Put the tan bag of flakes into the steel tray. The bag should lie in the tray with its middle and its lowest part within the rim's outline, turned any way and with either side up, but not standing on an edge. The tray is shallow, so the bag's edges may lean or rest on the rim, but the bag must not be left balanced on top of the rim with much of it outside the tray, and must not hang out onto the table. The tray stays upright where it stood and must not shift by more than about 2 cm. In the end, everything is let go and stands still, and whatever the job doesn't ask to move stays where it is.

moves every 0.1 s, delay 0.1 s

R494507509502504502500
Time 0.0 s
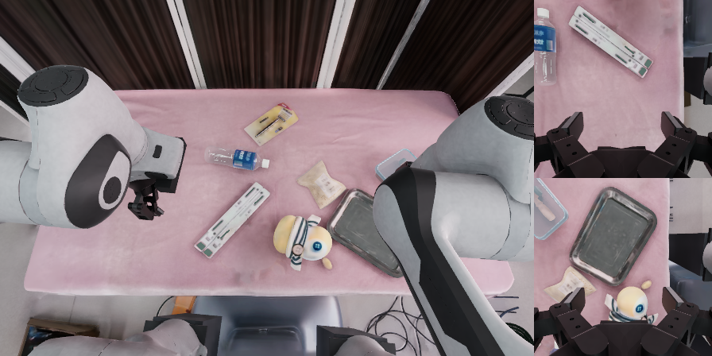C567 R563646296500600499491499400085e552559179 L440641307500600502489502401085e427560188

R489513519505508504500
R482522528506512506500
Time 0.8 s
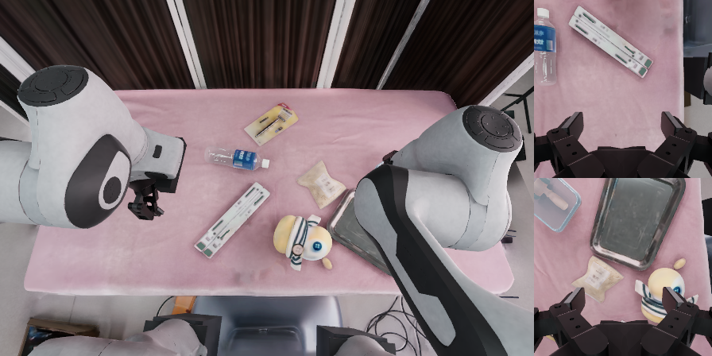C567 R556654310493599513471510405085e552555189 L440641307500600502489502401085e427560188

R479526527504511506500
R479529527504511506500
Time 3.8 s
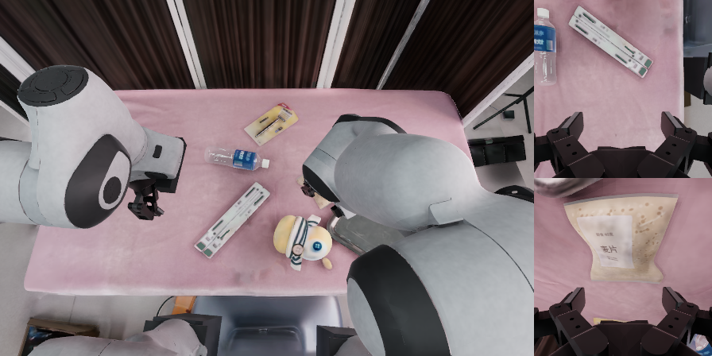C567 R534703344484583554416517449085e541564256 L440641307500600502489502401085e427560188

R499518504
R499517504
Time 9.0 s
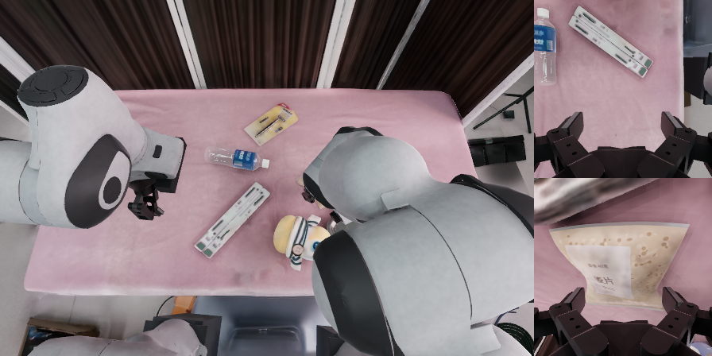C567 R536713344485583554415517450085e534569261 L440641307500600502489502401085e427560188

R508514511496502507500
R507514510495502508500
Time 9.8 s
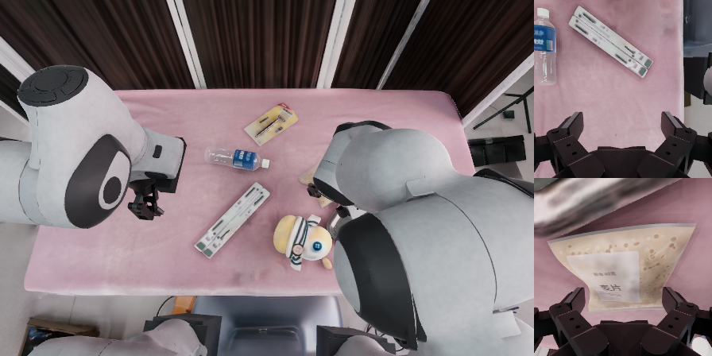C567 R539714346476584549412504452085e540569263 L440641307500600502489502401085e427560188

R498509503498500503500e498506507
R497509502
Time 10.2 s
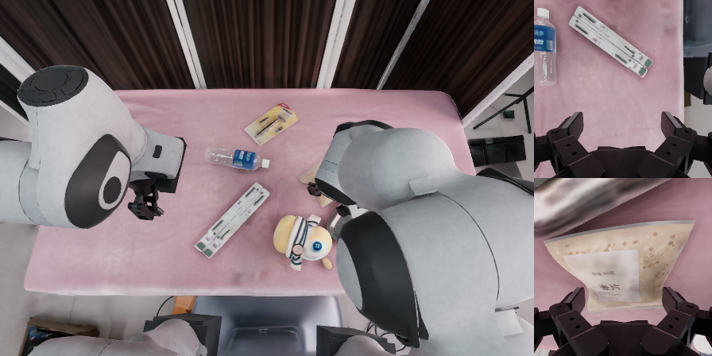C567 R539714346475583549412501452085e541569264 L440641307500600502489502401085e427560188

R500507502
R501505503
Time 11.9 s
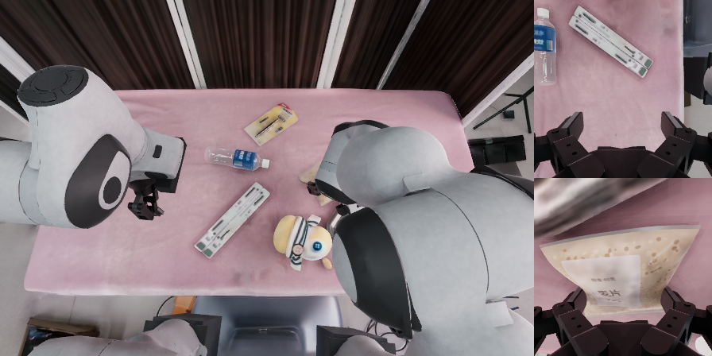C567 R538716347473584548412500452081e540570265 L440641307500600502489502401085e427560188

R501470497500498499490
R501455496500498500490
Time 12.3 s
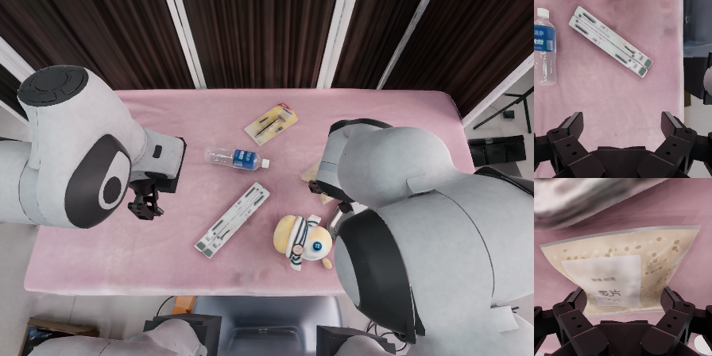C567 R539713348473585546414500449081e541569263 L440641307500600502489502401085e427560188

R525447458502495502490
R530456451502495502490
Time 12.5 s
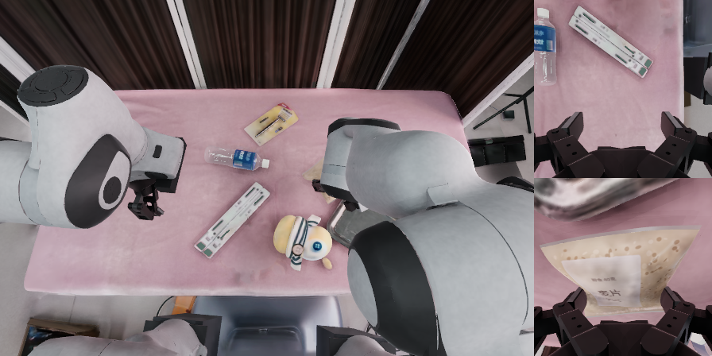C567 R542707346473585544415501447081e543565259 L440641307500600502489502401085e427560188

R528466453502496503490
R525473453502495504490
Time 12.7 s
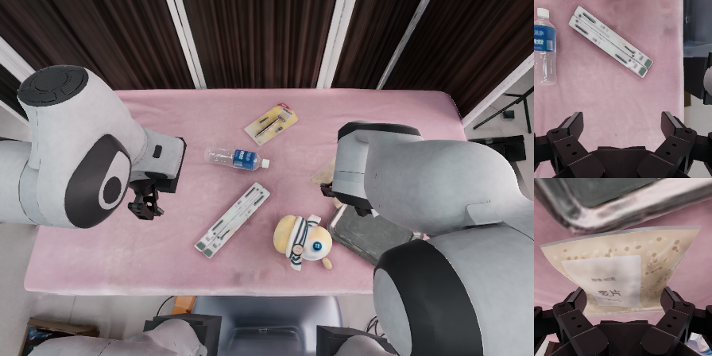C567 R547703340473586543416501445081e547561253 L440641307500600502489502401085e427560188

R523478454503494504490
R521480458503494504490
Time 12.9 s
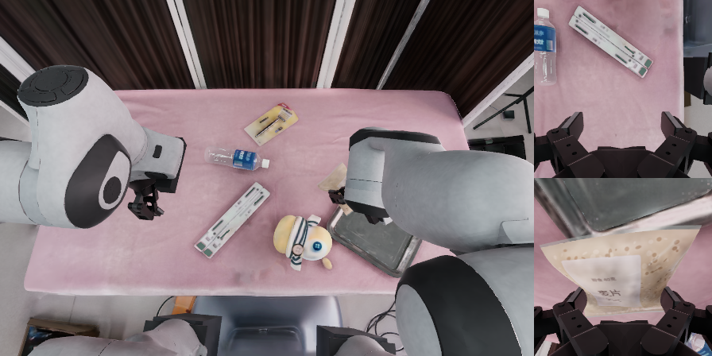C567 R552702334472586542417501444081e550558248 L440641307500600502489502401085e427560188

R522482458504493503490
R522483458504493503490
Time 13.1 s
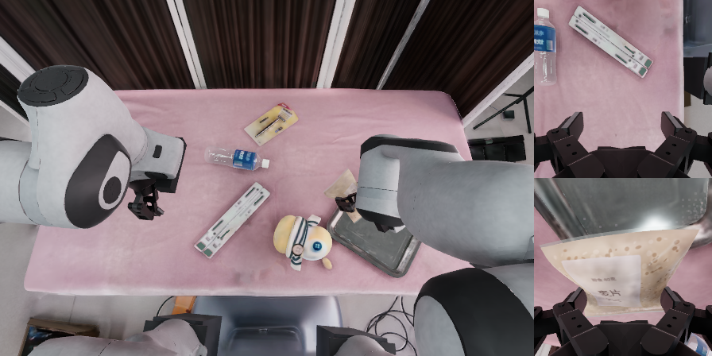C567 R556702328471586541419500442081e553557245 L440641307500600502489502401085e427560188

R521483460505493503490
R521486459505493503490
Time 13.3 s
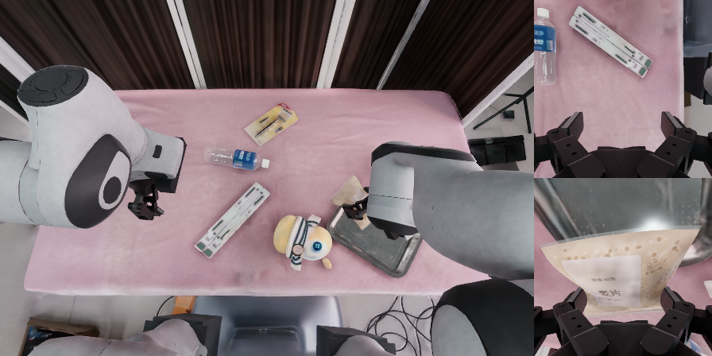C567 R561702323470587540420500440081e555556242 L440641307500600502489502401085e427560188

R521489459505493503490
R519491462505493503490
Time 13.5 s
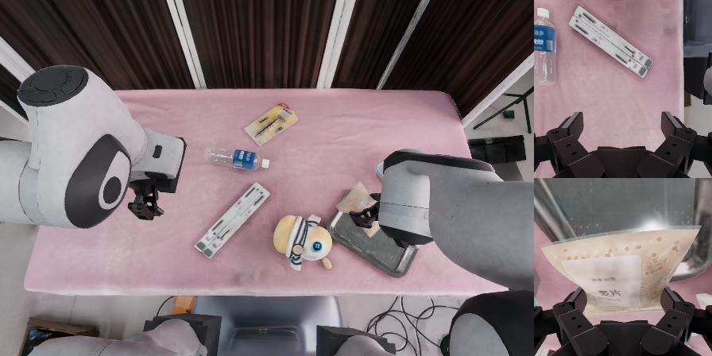C567 R565702317469587539422500438081e557555239 L440641307500600502489502401085e427560188

R517500466505493503490
R513505471505493503490
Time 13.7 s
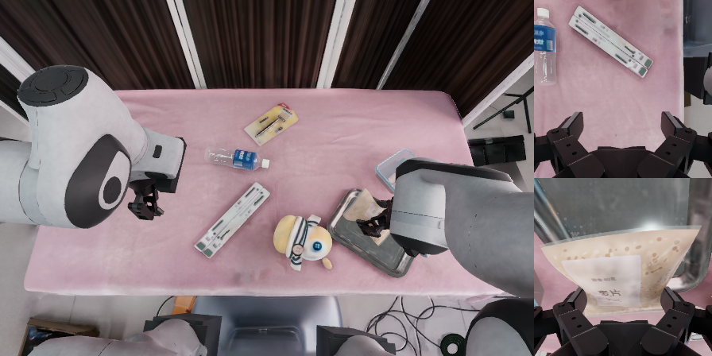C567 R569703312467586538423499436081e559554237 L440641307500600502489502401085e427560188

R510509476504493503490
R505513484504494502490
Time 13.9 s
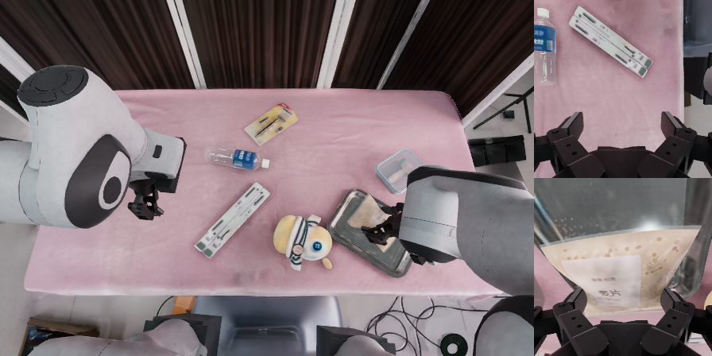C567 R572704308465586538425499434081e561554236 L440641307500600502489502401085e427560188

R500515491503494502490
R497516496503495501490
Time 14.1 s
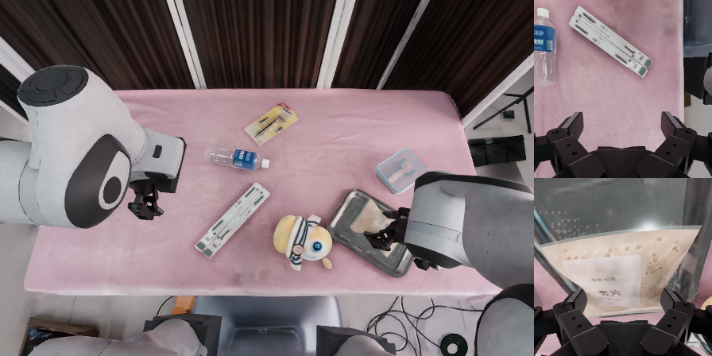C567 R573707305464585538427499432081e561555238 L440641307500600502489502401085e427560188

R497514501503497501490
R498509504503498501490
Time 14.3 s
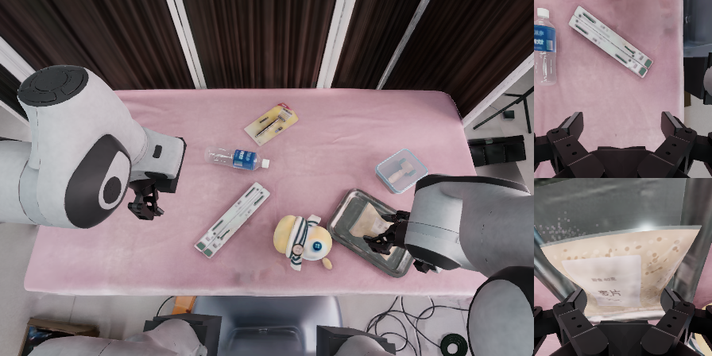C567 R573709303463585537428499430081e561556241 L440641307500600502489502401085e427560188

R498506505503499501490
R498505506504499501490
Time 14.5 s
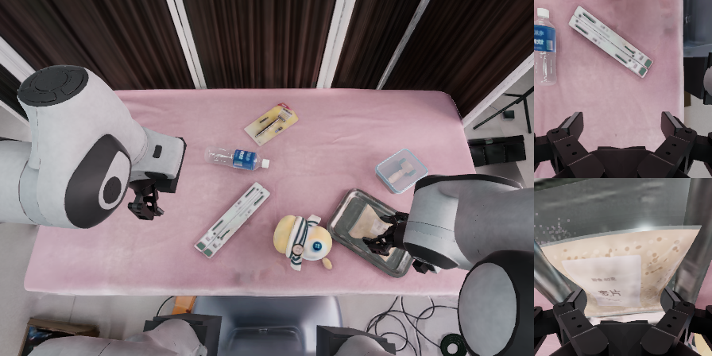C567 R573712303463586536429499430081e561557244 L440641307500600502489502401085e427560188

R497505506504500502490
R497503505504500502490
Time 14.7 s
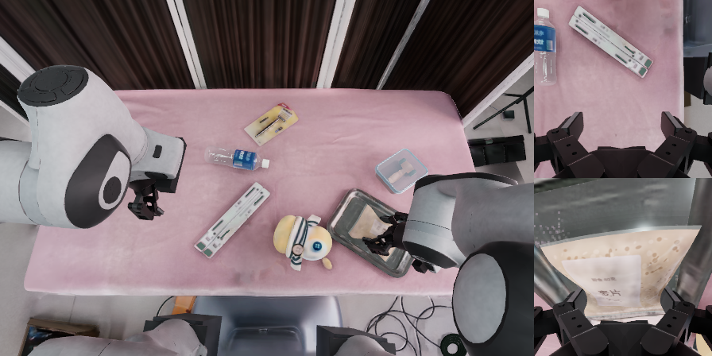C567 R573713303463586536429499429081e561557246 L440641307500600502489502401085e427560188

R497503505504500501490
R497502505504500501490
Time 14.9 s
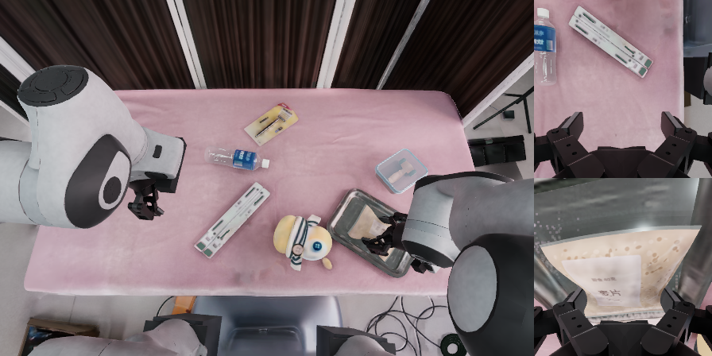C567 R573714303462586536429498429081e560558247 L440641307500600502489502401085e427560188

R497500505504500501490
R497499505504500502490
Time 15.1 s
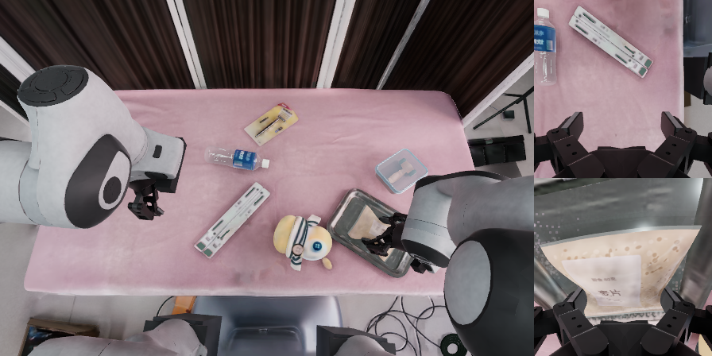C567 R573715304463585536429499429081e560558248 L440641307500600502489502401085e427560188

R497498504503500502490
R497498504503500501490
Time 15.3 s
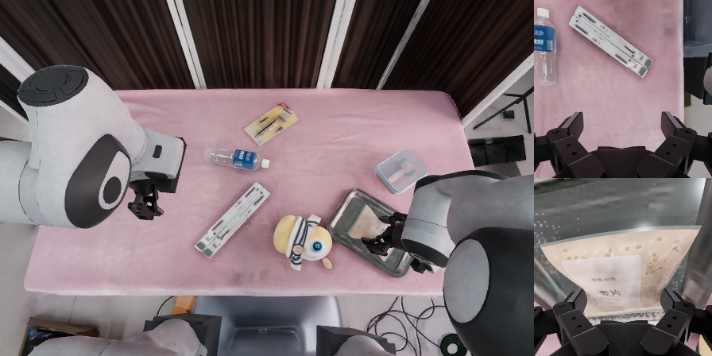C567 R573715304462585536429499429081e560559249 L440641307500600502489502401085e427560188

R497498503503500501490
R497498503503500501490
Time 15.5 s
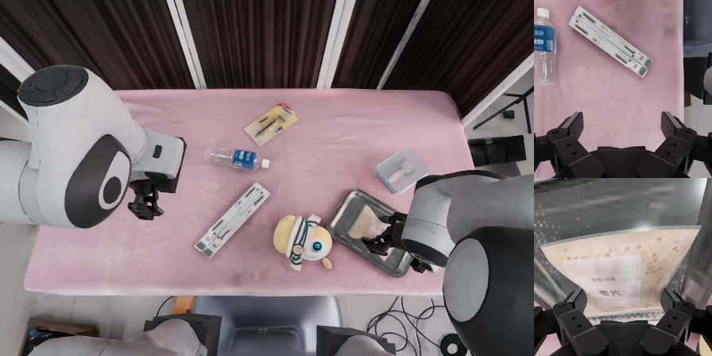C567 R573715304462585536429499429081e560559249 L440641307500600502489502401085e427560188

R497498503
R497498502
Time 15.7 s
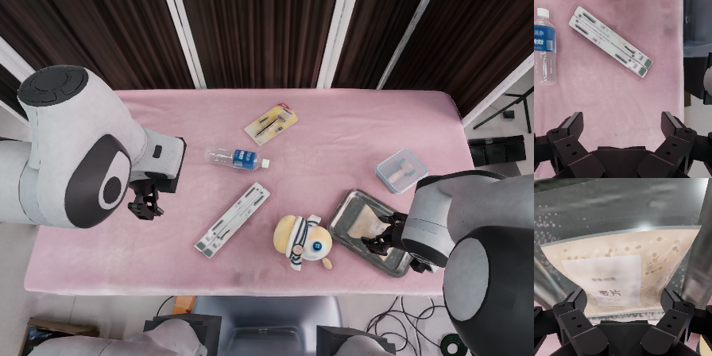C567 R573715304462585537429499429081e561559249 L440641307500600502489502401085e427560188

R498498502
R498498501
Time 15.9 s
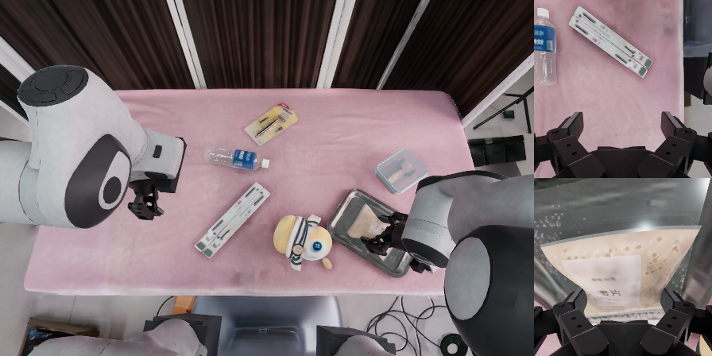C567 R573715304462584538429500429081e561559249 L440641307500600502489502401085e427560188

R499498501
R499498501
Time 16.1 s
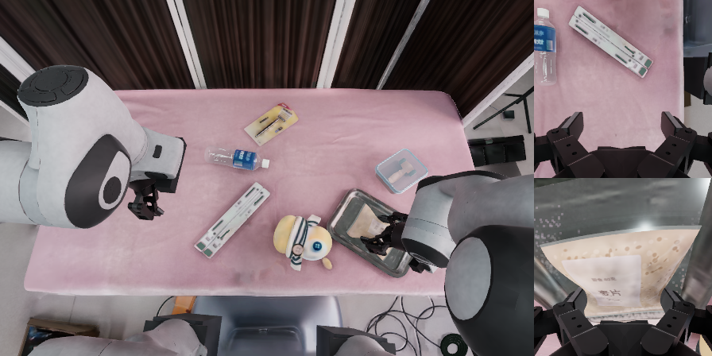C567 R573715305462584538429500429081e561559249 L440641307500600502489502401085e427560188

hold
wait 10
R500499499500500500514
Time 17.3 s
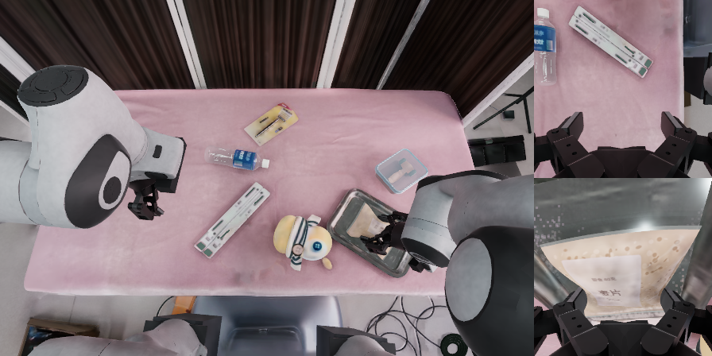C567 R572715305462584538429500429081e561559249 L440641307500600502489502401085e427560188

R500499498500500500505
R500498498500500500505
